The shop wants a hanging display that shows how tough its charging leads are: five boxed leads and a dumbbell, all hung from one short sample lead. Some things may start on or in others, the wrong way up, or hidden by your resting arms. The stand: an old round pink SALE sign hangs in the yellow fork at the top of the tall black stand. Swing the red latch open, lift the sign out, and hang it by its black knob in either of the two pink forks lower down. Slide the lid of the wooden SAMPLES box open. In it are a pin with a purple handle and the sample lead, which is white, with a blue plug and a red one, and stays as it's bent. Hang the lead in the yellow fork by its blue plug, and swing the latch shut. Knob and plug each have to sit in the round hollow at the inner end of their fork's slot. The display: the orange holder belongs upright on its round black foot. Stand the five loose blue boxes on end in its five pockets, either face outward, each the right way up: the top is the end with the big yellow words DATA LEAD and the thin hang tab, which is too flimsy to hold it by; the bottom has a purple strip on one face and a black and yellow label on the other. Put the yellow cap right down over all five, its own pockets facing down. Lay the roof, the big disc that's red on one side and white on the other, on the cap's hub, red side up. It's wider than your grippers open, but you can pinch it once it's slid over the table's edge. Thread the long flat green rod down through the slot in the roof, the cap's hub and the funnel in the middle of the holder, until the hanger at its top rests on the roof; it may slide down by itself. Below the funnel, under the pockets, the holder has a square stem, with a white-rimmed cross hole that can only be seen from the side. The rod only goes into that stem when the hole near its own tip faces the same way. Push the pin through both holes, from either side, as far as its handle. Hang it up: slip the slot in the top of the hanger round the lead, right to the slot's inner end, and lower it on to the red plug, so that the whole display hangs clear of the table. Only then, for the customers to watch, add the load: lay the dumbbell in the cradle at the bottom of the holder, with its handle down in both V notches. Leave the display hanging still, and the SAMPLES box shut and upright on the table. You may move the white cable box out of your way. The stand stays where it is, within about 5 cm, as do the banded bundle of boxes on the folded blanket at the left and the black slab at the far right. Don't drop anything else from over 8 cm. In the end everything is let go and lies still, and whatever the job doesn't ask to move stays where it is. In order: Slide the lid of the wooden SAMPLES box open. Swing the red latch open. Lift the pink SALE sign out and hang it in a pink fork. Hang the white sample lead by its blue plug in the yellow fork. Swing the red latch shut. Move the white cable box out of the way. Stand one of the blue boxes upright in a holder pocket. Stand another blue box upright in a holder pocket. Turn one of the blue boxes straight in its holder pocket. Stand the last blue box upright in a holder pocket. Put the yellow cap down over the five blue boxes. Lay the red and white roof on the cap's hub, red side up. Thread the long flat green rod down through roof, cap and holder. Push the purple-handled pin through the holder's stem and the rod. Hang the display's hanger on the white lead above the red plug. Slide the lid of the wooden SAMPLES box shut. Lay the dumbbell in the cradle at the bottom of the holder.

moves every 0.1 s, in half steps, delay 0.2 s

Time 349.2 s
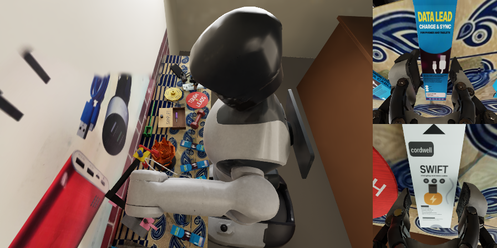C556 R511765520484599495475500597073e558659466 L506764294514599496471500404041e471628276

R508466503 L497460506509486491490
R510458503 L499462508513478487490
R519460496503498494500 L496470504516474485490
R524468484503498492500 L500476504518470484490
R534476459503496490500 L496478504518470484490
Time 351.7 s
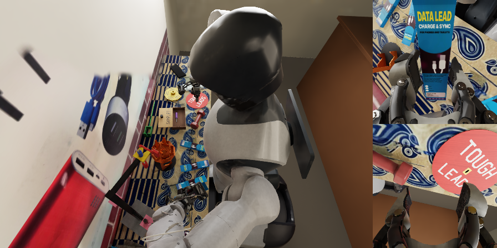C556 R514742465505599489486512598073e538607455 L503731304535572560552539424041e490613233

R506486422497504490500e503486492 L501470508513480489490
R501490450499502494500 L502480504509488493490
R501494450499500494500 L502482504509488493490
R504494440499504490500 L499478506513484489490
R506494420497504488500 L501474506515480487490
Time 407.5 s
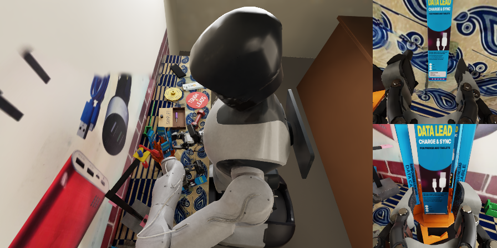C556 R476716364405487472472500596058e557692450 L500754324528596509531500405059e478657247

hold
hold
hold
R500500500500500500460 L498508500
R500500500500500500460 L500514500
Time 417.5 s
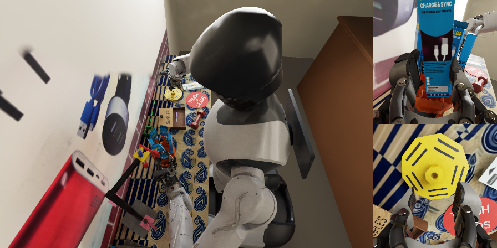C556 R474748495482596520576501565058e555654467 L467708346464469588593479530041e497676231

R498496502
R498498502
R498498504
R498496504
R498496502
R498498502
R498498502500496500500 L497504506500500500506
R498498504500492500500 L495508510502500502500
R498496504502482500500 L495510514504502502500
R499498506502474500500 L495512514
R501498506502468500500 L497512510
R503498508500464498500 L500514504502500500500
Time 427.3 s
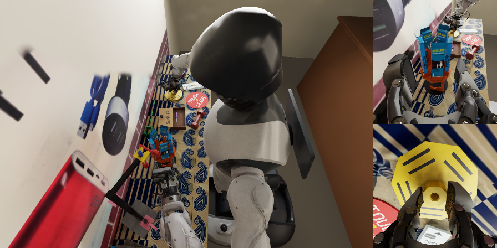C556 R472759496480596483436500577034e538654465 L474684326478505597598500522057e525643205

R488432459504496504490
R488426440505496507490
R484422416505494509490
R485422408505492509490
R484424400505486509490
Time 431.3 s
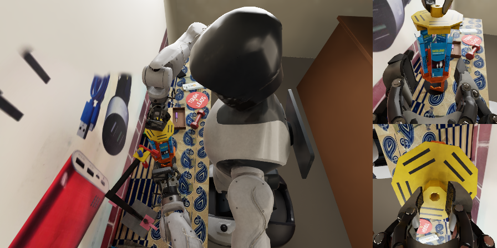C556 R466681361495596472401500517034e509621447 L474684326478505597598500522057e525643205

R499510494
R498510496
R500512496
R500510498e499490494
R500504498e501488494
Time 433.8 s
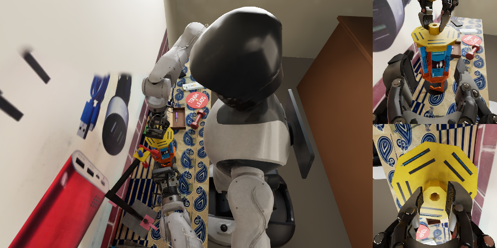C556 R465691359496596473401500515034e506620445 L474684326478505597598500522057e525643205

R502514502
R502510502
R504508500
R502504500
R502504502
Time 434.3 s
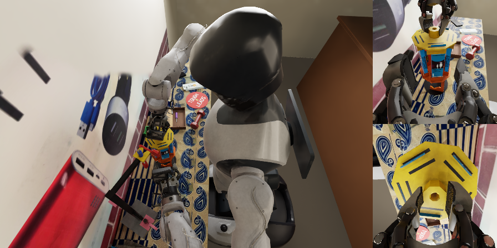C556 R465693359496596473401500515034e506621445 L474684326478505597598500522057e525643205

R502504502
R502504502
R502504502
R502504502
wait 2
R502502502500506498490
R500502502500510498490
R500502500500522500490
R502504500502532500490
R504504502502536498490
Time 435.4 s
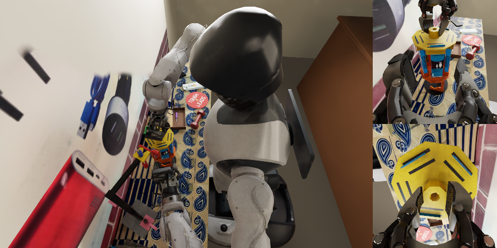C556 R464693359494596473403500523034e506621445 L474684326478505597598500522057e525643205

R504504502500538498490
R504504502500538498490
R506504503500536498490
R506504503502536498490e494510499
R506506501502536498490e490512497
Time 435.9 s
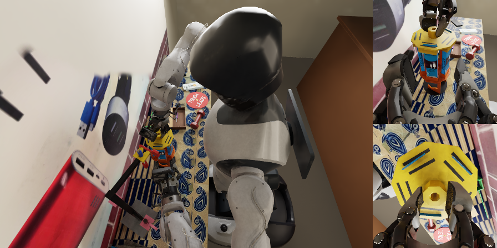C556 R464693359484596476417500555034e506620445 L474684326478505597598500522057e525643205

R506506497500536498490
R506504499500538498490
R508504499500536496490
R508504499500536498490
R508504497500536498490
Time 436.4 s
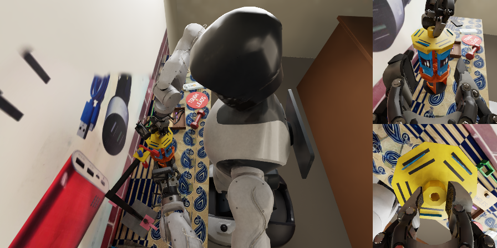C556 R463693360477596483441500581035e505621443 L474684326478505597598500522057e525643205

R508504497500536498490
R506504497500536498490
R506504497500536498490
R504504504502536498490
R499502512506540501490e527392428
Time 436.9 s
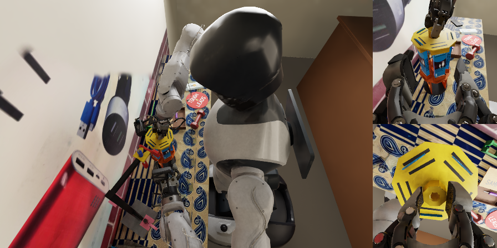C556 R464693359474596489471503596035e503615437 L474684326478505597598500522057e525643205

R499504512506540499490e523414430
R501504510506538499490
R501504510506538501490
R503504508504538498490e511460447
R501504506502538498490e516458441
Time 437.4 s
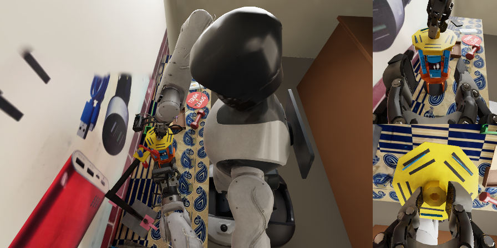C556 R464693359472596500506502600035e508596423 L474684326478505597598500522057e525643205

R501502506504538498490
R501502506504538498490
R502504504502538500490
R502502504502528500490e534460425
R502502504502516500490e535464431
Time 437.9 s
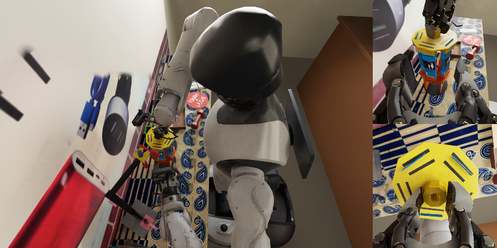C556 R464694360475596509540502592035e512588411 L474684326478505597598500522057e525643205

R501502506504502500490
R502502504504492498490
R502502504502490498490
R504502500500492498490e518488480
R504502500e521486474
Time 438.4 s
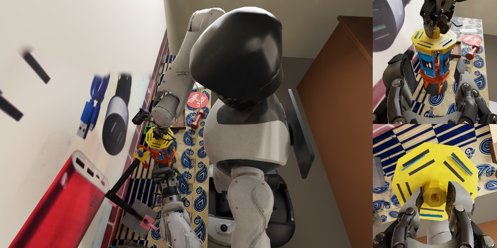C556 R464694360475596511542501591035e516583402 L474684326478505597598500522057e525643205

R502502504
hold
hold
R504502502
R504502502
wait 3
R502502502500500500519
R502500500500500500519
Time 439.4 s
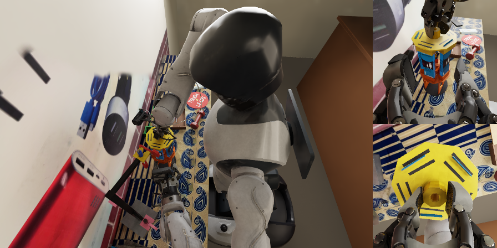C556 R464694360475596510540501592035e518582400 L474684326478505597598500522057e525643205

R502494498500500500514e521488476
R502488496e529484471
R500468498
R503456494
R503448490e547480491
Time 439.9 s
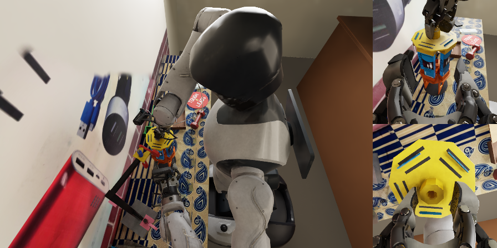C556 R466692361476596511540499592052e522580397 L474684326478505597598500522057e525643205

R503446488e552480485
R498452504496502504500
R500462516494502503500
R504470541486504501500e544490545
R510474557480506498500e552492564
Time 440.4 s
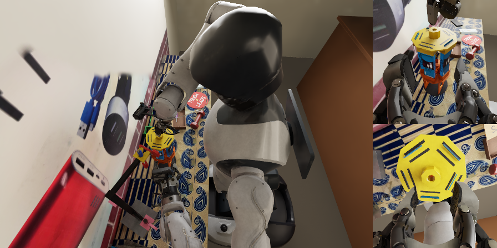C556 R468682362476597509541501591052e532576399 L474684326478505597598500522057e525643205

R505476553484506498500
R507484551486508499500
R510492559488510497500e534502542
R513496568488514495500e538502538
R511506567495516493500
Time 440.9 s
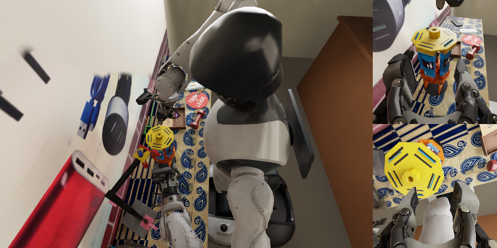C556 R471679376480598499546511588052e539576411 L474684326478505597598500522057e525643205

R511518565497518492500
R516526564501518492500
R510516539500512496500e505496488
R508522537501510494500e500494480
R509530549505514494500
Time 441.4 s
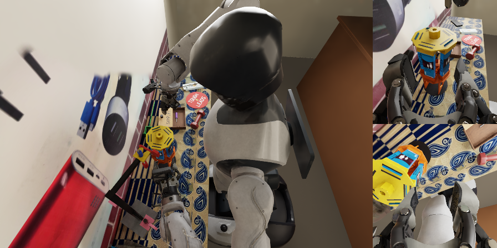C556 R475684391486599499558509581052e543577417 L474684326478505597598500522057e525643205

R516540560505518492500
R512528537503510494500
R510528535501510494500
R509536545500514496500e480504498
R514544556503518494500e474506501
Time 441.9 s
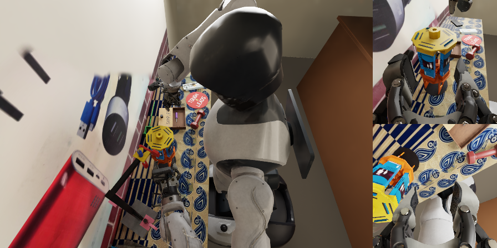C556 R478691402492600504567502574052e540577415 L474684326478505597598500522057e525643205

R512530539503512494500
R510528537500512496500
R509534547500516496500
R514542558501520494500
R506528537498514496500
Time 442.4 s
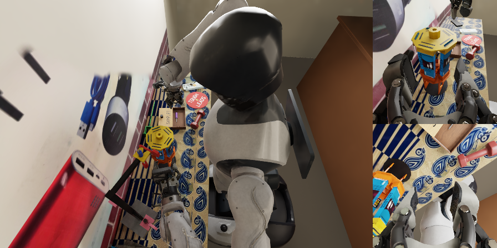C556 R482700415497600507576498565052e536579417 L474684326478505597598500522057e525643205

R506526539498514498500
R507530551498518498500
R512538564498522496500
R506526543498516498500
R506524541498514498500
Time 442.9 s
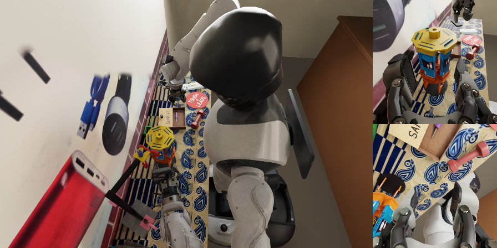C556 R486709427503600506585494552052e531582423 L474684326478505597598500522057e525643205

R507528551498516498500
R514534564498522496500
R508524543498516498500
R508524543496514498500
R511530551496514498500
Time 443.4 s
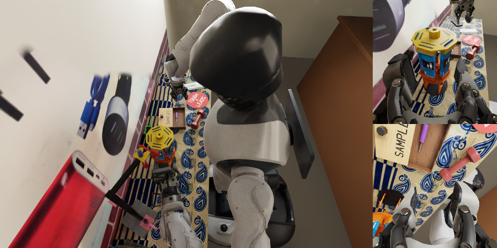C556 R489715439507600505591491539052e527587429 L474684326478505597598500522057e525643205

R518538564498518498500
R510526541498512498500
R512528539498512498500
R513534550498514500500
R520544560498516498500
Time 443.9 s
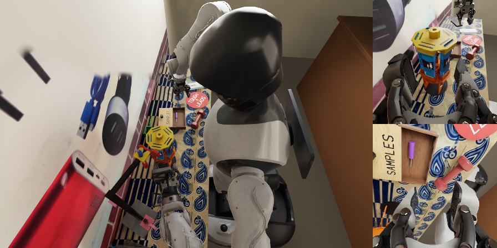C556 R493722450510599502595490529052e525592436 L474684326478505597598500522057e525643205

R512530539500512498500
R510532537500512500500
R511540547500514500500
R518548558500518498500
R512534537500512500500
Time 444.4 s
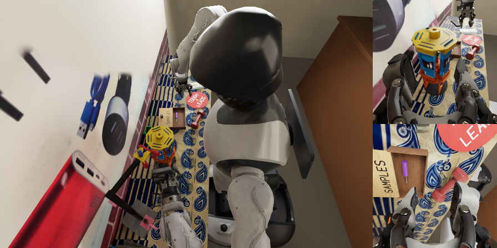C556 R497731462512599501598488518052e523599442 L474684326478505597598500522057e525643205

R510532537500514500500
R511538549502518500500
R516544558502520500500
R512534539500514500500
R509528533500510500500
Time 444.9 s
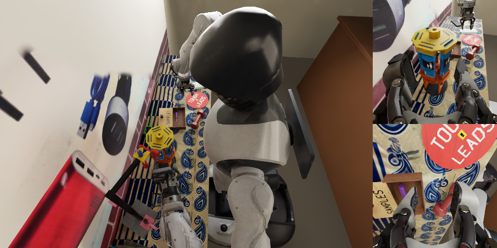C556 R502740473514599500599486504052e522608449 L474684326478505597598500522057e525643205

R505524531500510500500
R505522529500510500500
R502518524500508500500
R500516518500508500500
R496512516
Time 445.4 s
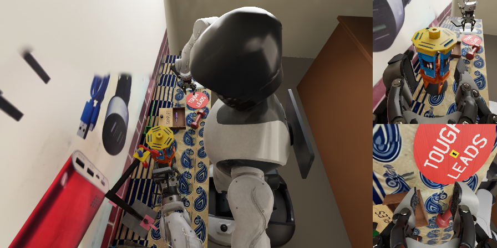C556 R505746481515599499599485496052e522615453 L474684326478505597598500522057e525643205

R497508510
R497506510500502500500
R497508510500504500500
R497510514
R497510512500504502500
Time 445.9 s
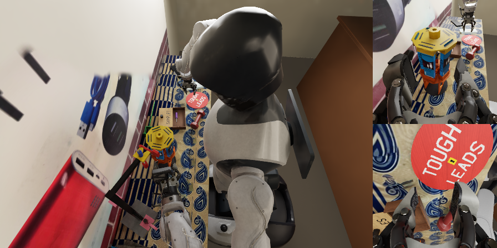C556 R506748483516599499598484492052e522618455 L474684326478505597598500522057e525643205

R495506508
R494502503
R492500501
R492500501
R494500499
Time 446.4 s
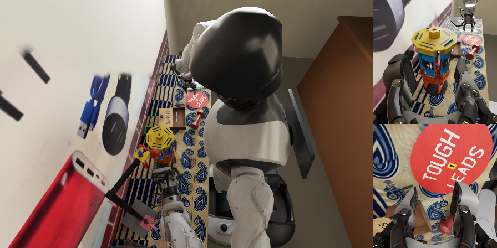C556 R506749485516599498598484491052e522620455 L474684326478505597598500522057e525643205

R494500499
R496500500
R496500500
R496500500
R496500500
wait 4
R492512503
R486526503
R481546504
R479560504
R490556503
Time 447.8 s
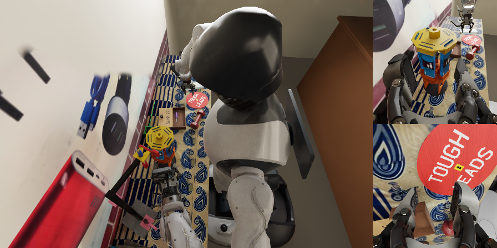C556 R502754485515599498598485491052e520624456 L474684326478505597598500522057e525643205

R500546502
R506530503
R506520501
R510510499
R514506499
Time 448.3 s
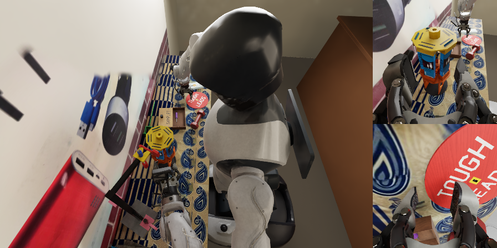C556 R501763486515599498598485491052e518633457 L474684326478505597598500522057e525643205

R524502498
R532502499
R538500498
R543500496
R547500495e531490513
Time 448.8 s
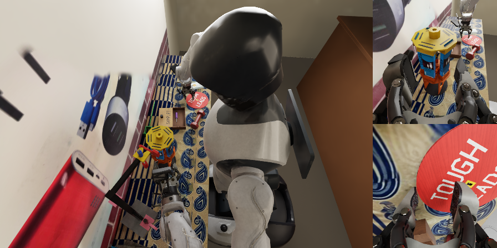C556 R505764485515599498598485491052e520632458 L474684326478505597598500522057e525643205

R547500495e531490513
R545500495
R545500496
R541500496
R537500496
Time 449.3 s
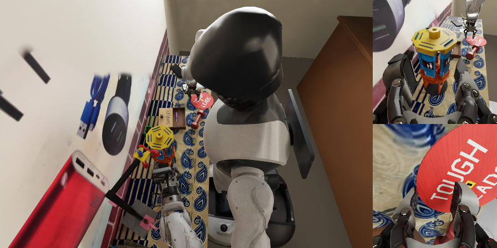C556 R515764484515599498598485491052e525630460 L474684326478505597598500522057e525643205

R522498498
R512496499
R500482500
R494470501
R492462503
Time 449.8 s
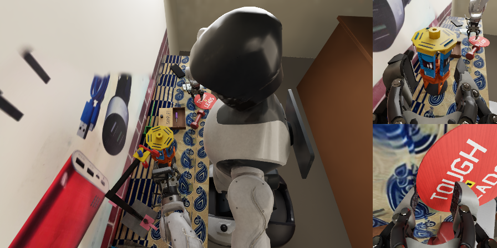C556 R519763484515599498598485490052e527627460 L474684326478505597598500522057e525643205

R498462502
R502476500
R502490502
hold
R504498500
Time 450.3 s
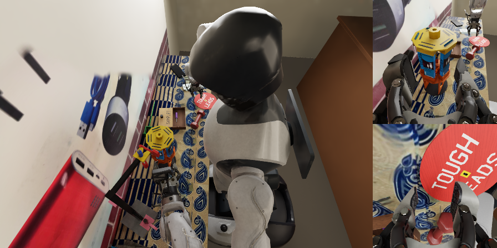C556 R518757484515599498598485491052e527622459 L474684326478505597598500522057e525643205

R504498500
R504498502
R504498502
R504500500
R504500500
R504498502
R504498500
R504498500
R504500502
R508500505498500502493
R510498505494500503493
R517498512487500509495
R520498518480500516500
R532500525476500520500
R535500528474500521500
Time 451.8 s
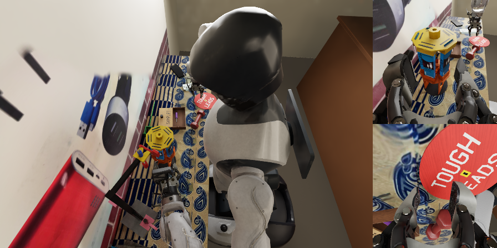C556 R519756485507599488599492493045e530625461 L474684326478505597598500522057e525643205

R537500530472500521500
R537502530472500521500
R535502530472500521500
R537504528472500521500
R536504524475502526500
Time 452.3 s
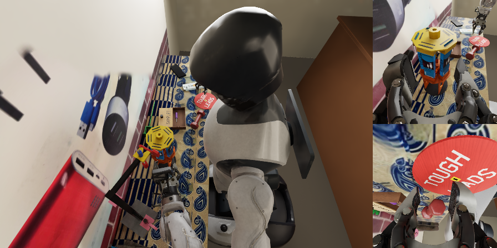C556 R526756490488592462599510495045e543636466 L474684326478505597598500522057e525643205

R540504520479506526500
R551500509489510527500
R550496501497516532500
R586496489504514521500
R590494481508516521500
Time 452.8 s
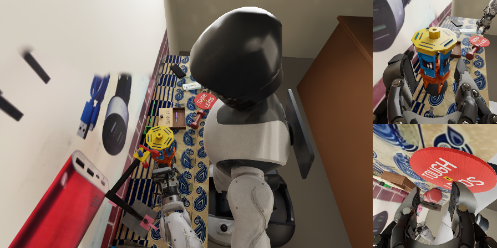C556 R534754494462579451592537487045e557651467 L474684326478505597598500522057e525643205

R574496481505508507500
R570496481503510508500
R560488482508514523500
R560496480505512513500
R563498478505512513500
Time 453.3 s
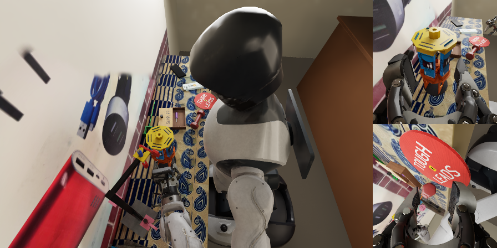C556 R548752491441572463580556481045e558649467 L474684326478505597598500522057e525643205

R562490484510516523500
R560498480503512512500
R562494480503514514500
R564486486510516525500
R561488492508516517500
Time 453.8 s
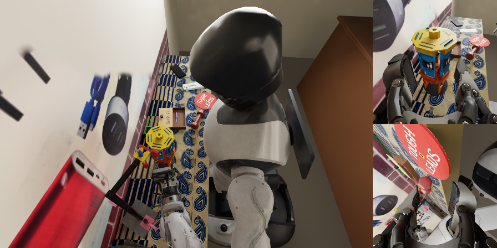C556 R559751486428563472569568476045e570652465 L474684326478505597598500522057e525643205

R543492492510518517500
R530496485514518524500
R521508476518526524500e583510452
R500516476520530522500
R475518471518530520500
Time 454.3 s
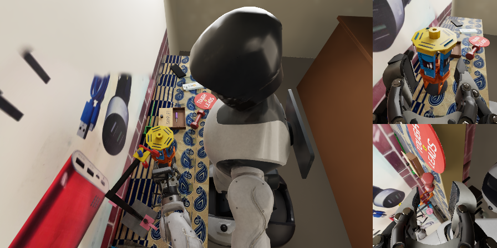C556 R571750482415551492552582476045e591654455 L474684326478505597598500522057e525643205

R469524467518530518500
R464516476522534520500e600528390
R466516478522536520500
R464518476522534522500
R463522472520532520500e543576378
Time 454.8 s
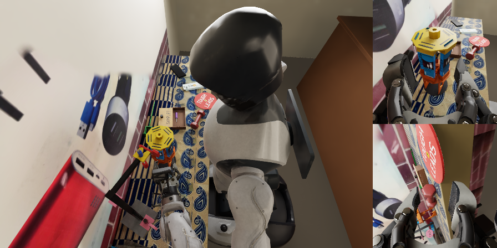C556 R564757476410538522534592481045e609659437 L474684326478505597598500522057e525643205

R462524482518530518500
R461524490515524516500
R472516495507512509500
R475512506504506504500
R477512510e493534465
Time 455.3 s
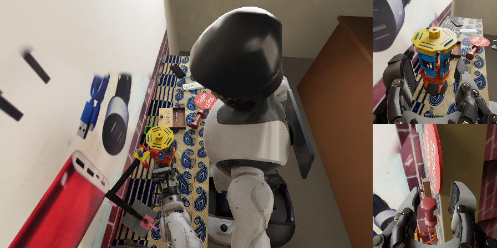C556 R555762471413522544519598489045e615674416 L474684326478505597598500522057e525643205

R471514509502502502500e490540457
R487506511502506502500
R487506507
R487504507e492520475
R483504506e491526469
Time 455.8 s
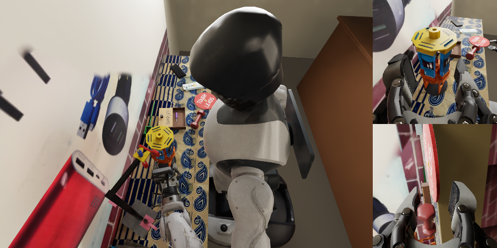C556 R551765473414521546518598490045e613681410 L474684326478505597598500522057e525643205

R487500511
R489502505
R492504503
R489504505e490520479
R492502503e490518479
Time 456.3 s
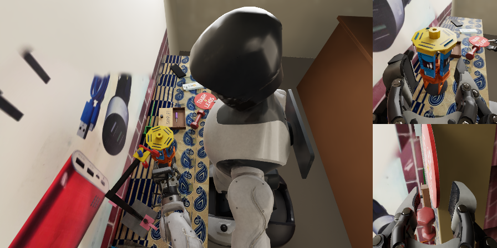C556 R548765475414521546518598490045e612684406 L474684326478505597598500522057e525643205

R500498504
hold
hold
hold
R498500498500500500460
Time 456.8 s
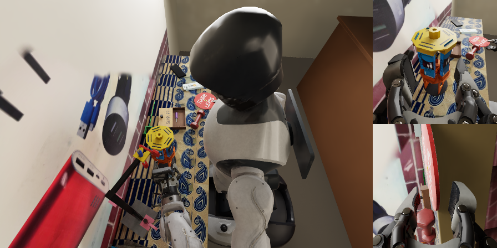C556 R547766475414521546518598490045e611686404 L474684326478505597598500522057e525643205

R498500500500500500460
R498500500500500500467
R498500500500500500486
R500502500500500500493
R500502500500500500493
